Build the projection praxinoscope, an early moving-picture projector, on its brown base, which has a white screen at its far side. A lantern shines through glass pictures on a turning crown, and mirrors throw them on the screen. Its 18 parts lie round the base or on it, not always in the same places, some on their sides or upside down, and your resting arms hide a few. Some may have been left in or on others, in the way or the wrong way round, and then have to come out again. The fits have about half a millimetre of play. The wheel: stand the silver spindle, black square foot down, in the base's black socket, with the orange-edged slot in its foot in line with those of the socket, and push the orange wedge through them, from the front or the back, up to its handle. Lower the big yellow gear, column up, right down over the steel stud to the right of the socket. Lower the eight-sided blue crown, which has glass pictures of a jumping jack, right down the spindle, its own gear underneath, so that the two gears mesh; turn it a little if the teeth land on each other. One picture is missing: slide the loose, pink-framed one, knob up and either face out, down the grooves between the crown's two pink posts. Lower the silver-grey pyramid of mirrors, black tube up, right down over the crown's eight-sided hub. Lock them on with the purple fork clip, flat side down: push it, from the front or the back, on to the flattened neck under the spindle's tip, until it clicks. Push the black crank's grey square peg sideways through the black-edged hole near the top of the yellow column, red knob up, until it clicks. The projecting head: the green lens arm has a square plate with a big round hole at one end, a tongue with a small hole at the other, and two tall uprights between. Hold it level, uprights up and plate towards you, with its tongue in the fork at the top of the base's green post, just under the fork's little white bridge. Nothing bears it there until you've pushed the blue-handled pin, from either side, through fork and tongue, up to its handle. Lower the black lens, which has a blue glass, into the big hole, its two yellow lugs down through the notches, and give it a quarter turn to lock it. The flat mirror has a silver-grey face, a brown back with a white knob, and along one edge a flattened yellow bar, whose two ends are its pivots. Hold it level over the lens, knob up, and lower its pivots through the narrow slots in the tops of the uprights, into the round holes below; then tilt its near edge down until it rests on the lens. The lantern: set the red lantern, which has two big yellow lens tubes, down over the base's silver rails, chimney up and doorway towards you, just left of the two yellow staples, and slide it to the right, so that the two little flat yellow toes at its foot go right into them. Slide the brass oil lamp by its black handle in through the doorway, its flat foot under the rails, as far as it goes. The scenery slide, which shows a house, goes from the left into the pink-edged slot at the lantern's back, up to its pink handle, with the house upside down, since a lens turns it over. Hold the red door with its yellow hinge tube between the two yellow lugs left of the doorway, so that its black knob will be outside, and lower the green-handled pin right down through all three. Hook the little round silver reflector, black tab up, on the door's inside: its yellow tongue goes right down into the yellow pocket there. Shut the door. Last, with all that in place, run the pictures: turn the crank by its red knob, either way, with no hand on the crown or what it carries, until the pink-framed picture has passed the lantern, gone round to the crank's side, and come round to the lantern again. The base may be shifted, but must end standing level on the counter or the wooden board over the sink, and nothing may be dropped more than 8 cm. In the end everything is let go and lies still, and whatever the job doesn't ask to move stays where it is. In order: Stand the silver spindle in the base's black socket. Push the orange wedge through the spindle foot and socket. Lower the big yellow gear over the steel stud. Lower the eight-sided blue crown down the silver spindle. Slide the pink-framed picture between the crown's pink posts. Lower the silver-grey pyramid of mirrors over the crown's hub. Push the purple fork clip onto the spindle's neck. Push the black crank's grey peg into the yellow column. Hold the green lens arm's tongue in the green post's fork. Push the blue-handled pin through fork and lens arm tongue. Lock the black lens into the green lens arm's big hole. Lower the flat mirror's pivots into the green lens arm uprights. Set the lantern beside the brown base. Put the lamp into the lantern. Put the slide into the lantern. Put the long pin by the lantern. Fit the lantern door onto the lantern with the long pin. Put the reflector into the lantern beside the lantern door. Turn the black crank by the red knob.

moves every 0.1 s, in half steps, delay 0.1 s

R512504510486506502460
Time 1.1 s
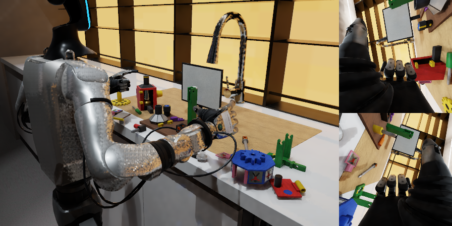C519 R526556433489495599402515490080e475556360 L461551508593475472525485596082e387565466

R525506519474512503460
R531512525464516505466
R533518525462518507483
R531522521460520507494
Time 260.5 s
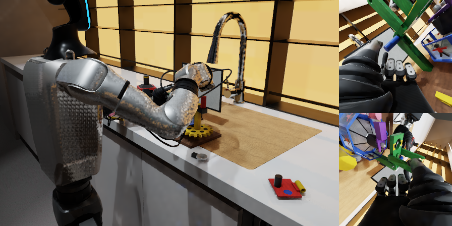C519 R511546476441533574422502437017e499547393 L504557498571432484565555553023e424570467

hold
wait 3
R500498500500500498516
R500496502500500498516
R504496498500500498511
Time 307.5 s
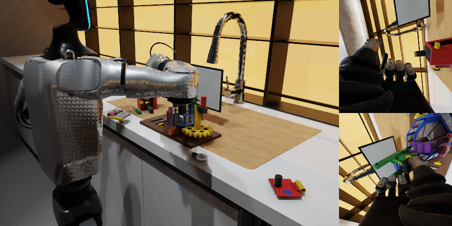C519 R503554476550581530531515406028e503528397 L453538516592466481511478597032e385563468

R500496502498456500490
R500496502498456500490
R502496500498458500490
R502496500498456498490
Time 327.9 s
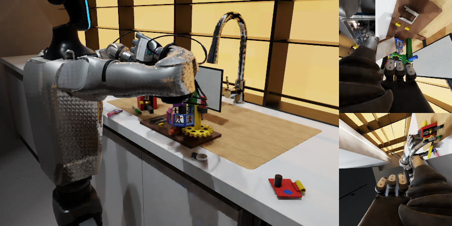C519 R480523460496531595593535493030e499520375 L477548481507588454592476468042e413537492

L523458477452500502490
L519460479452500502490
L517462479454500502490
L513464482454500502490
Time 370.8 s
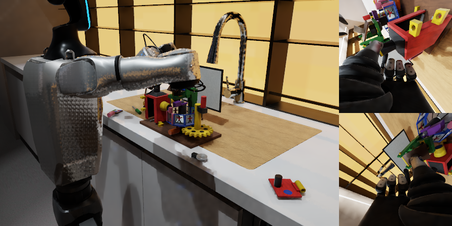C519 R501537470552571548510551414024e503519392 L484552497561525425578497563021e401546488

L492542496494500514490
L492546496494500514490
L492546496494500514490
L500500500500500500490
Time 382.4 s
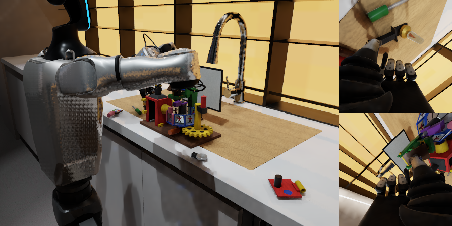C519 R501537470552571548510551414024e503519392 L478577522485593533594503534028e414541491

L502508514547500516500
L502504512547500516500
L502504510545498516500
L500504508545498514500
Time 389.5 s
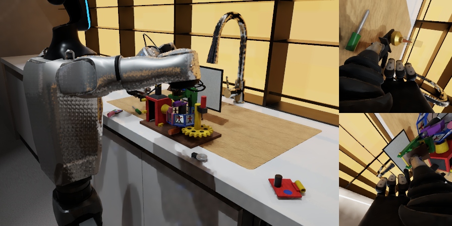C519 R501537470552571548510551414025e503519392 L468572527501571570600501498014e401534491

L479498481494546500490
L476498487496544500490
L471502485496544502490
L469504483496544502490
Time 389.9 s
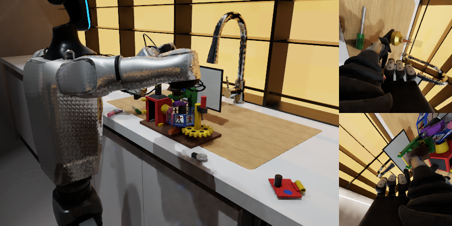C519 R501537470552571548510551414025e503519392 L465570524521572566595500469014e396530489

L467508479496544502490
L467514477494544500490
L465516471494542500490
L465516467494542500490
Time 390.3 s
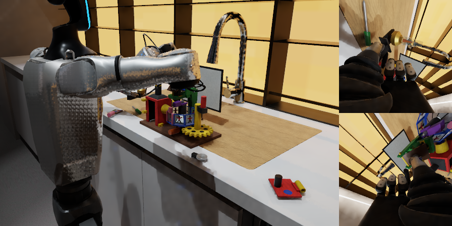C519 R501537470552571548510551414025e503519392 L459570520541573555581499441014e394529488

L468516457494542498490
L468518455494542496490
L470520445492542496490
L470518443492542494490
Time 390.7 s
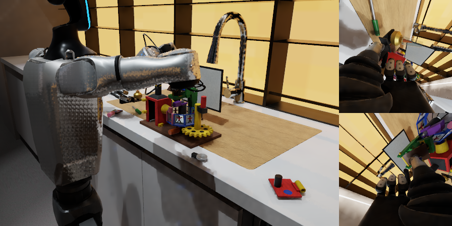C519 R501537470552571548510551414025e503519392 L455572513554573541564496423014e393530488

L474518433492542494490
L476518429492542494490
L483520421492540494490
L487520418492538492490
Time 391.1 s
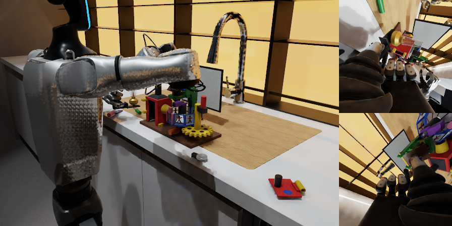C519 R501537470552571548510551414025e503519392 L451574502566572524542492409014e392531488

L492516436492526494490
L502516438494516496490
L512520432494508498490
L514522429494506500490
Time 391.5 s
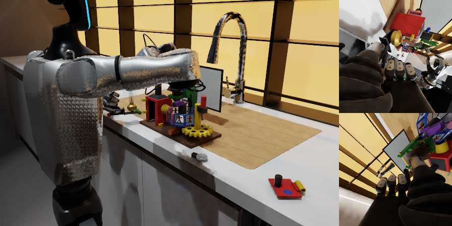C519 R501537470552571548510551414025e503519392 L451576491571569511526489404014e392532487

L518520447496496502490
L523518463498486504490
L527518467498480506490
L525520467498480506490
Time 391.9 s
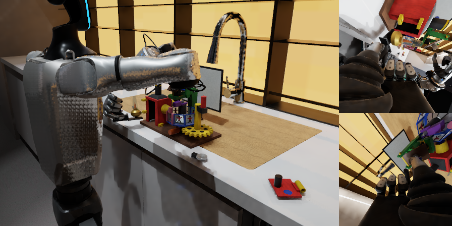C519 R501537470552571548510551414025e503519392 L456578482572568514527490404014e391532487

L513518476496486506490
L513518482496484508490e506496504
L516516487498478508490e508496504
L514518486496476510490
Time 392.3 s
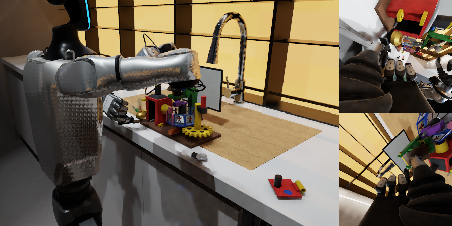C519 R501537470552571548510551414025e503519392 L461579479570568523536494407014e392532487

L502520488492482510490
L504516492496480508490
L508514494498476508490
L506512492496480508490
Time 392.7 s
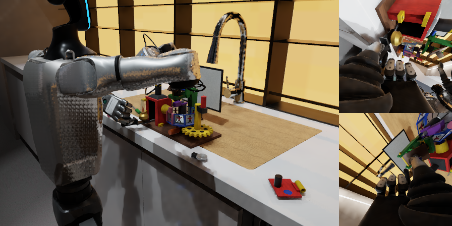C519 R501537470552571548510551414025e503519392 L463580479565569532547497412014e392532488

L504514492496480510490
L504514494498478510490
L506512492498476508490
L506512492500476508490
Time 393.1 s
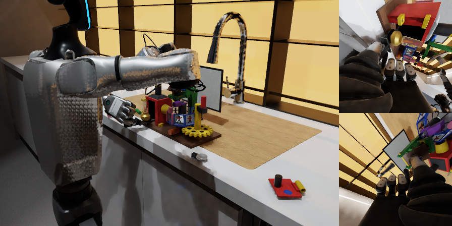C519 R501537470552571548510551414025e503519392 L465581478558570542558501418014e393532488

L502512492498484508490
L496512492496492506490
L494510494494496504490
L494510492494498504490
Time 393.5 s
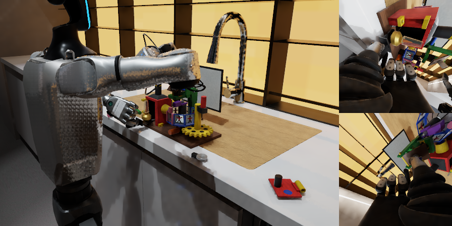C519 R501537470552571548510551414025e503519392 L466581478553570548564504424014e393533488

L494510492492498504490
L494510492492500504490
L494508492494500504490
L496506494
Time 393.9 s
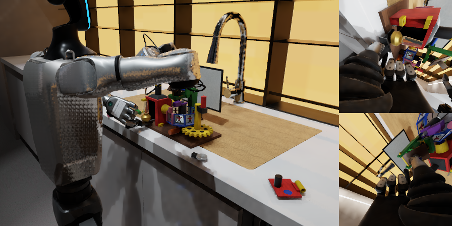C519 R501537470552571548510551414025e503519392 L466582478552571547565503424014e393533488

L498504496
hold
hold
hold
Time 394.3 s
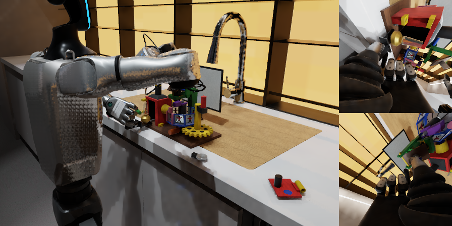C519 R501537470552571548510551414025e503519392 L465582477551572546565503424014e393533488

hold
L502500500
L502502502500498498490
L504502502
L504500506
L504498506
L504498506
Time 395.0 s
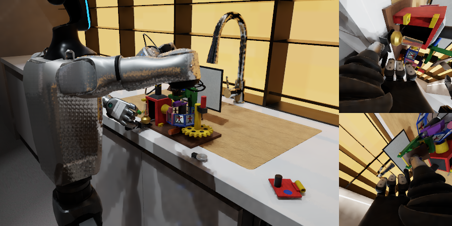C519 R501537470552571548510551414025e503519392 L466583477551573546565502424014e394534488

L506498506
L506498508
L504498506
L504498506
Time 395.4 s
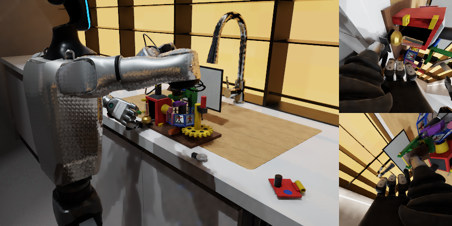C519 R501537470552571548510551414025e503519392 L466583478551573546565502424014e394534488

L506498506
L506500508
L508500510
L508500510
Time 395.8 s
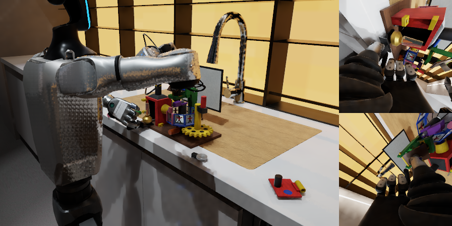C519 R501537470552571548510551414025e503519392 L467583478551572546565502424014e395534489

L510502512
L512502514
L512502514
L500500500
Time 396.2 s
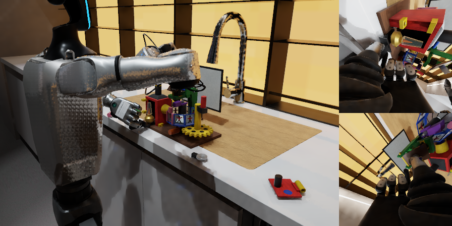C519 R501537470552571548510551414025e503519392 L469583480551572547566502424014e396535489

L500500500
hold
hold
hold
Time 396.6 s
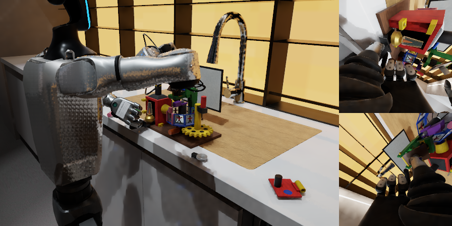C519 R501537470552571548510551414025e503519392 L469583480551572547565502424014e396535489

L504500504
L504500504
L504500504
L504500504
L504500504
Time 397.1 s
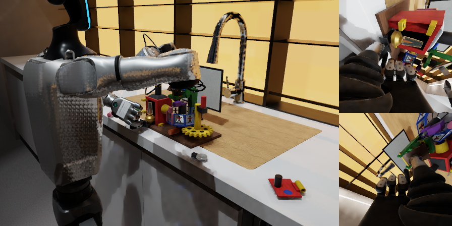C519 R501537470552571548510551414025e503519392 L469583480551572547566502424014e396535489

L504500504
L506500504
L508500506
L508500508502500498490
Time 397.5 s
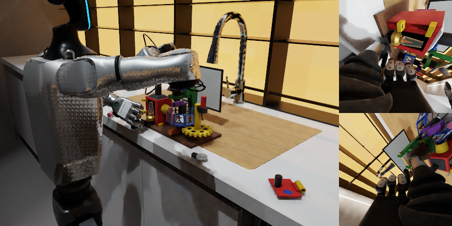C519 R501537470552571548510551414025e503519392 L470583481551572547566503425014e397536489

L510500508
L512500510
L512500510
L512500510
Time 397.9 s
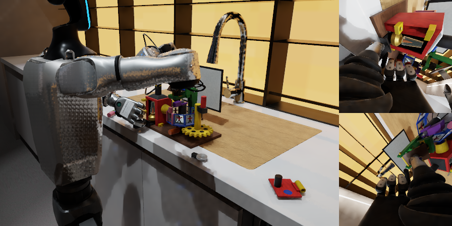C519 R501537470552571548510551414025e503519392 L472583483552571547566502425014e398536490

L512500510
L510500510
L510500510
L512500510
